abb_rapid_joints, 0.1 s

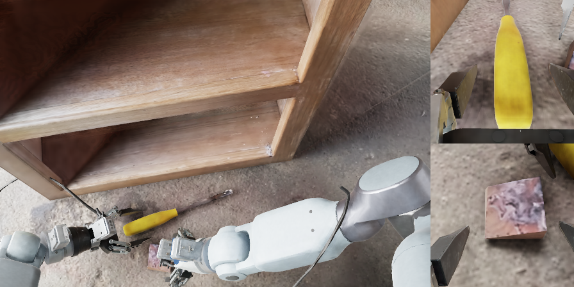R joints -17 72 -90 80 57 -16 13, 251 99 19, 12 50 -86, 97 -24 0, 91. L joints 54 -64 -7 -38 -3 -39 60, 340 153 20, 22 -85 -47, -97 -25 0, 72. Camera 103 -3 1212, 34 -3 -94, -10 -99 0
T_ROB_R: MoveAbsJ [-16.5,72.1,-90.0,80.5,57.1,-16.1,13.2], vmax, fine, tool0;
T_ROB_R: g_MoveTo 91.2;
T_ROB_L: MoveAbsJ [54.5,-64.3,-7.5,-37.5,-3.2,-39.2,60.3], vmax, fine, tool0;
T_ROB_L: g_MoveTo 71.6;

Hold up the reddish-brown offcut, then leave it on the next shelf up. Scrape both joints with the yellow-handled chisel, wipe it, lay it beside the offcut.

T_ROB_R: MoveAbsJ [-17.2,73.1,-90.0,78.6,57.1,-15.7,12.8], vmax, fine, tool0;
T_ROB_L: MoveAbsJ [53.2,-65.3,-7.1,-35.1,-2.6,-40.4,59.9], vmax, fine, tool0;
T_ROB_L: g_MoveTo 70.5;
